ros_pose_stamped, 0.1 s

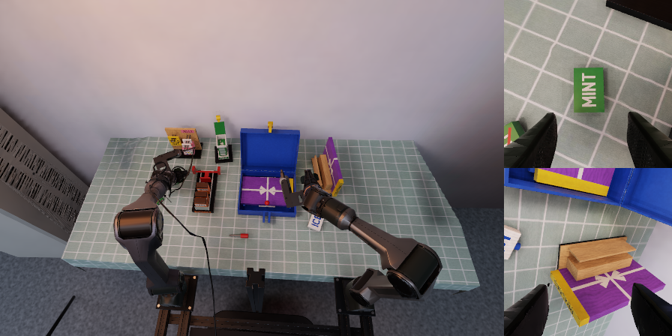R 295 -152 191, 55 -14 -82, 82 25 51, 57. L 391 368 80, 47 19 -86, 38 -92 1, 48. Camera -126 20 1053, 50 3 -86, 2 -100 -2
right_pose: {position: {x: 0.2953, y: -0.1519, z: 0.1913}, orientation: {x: 0.599, y: 0.743, z: 0.126, w: 0.270}}
right_gripper: {position: 0.0575}
left_pose: {position: {x: 0.3914, y: 0.3681, z: 0.0803}, orientation: {x: -0.947, y: -0.188, z: -0.257, w: 0.048}}
left_gripper: {position: 0.0479}

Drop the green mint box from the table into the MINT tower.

right_pose: {position: {x: 0.2953, y: -0.1519, z: 0.1914}, orientation: {x: 0.599, y: 0.743, z: 0.126, w: 0.271}}
right_gripper: {position: 0.0582}
left_pose: {position: {x: 0.4076, y: 0.3761, z: 0.0563}, orientation: {x: -0.946, y: -0.193, z: -0.255, w: 0.046}}
left_gripper: {position: 0.0487}
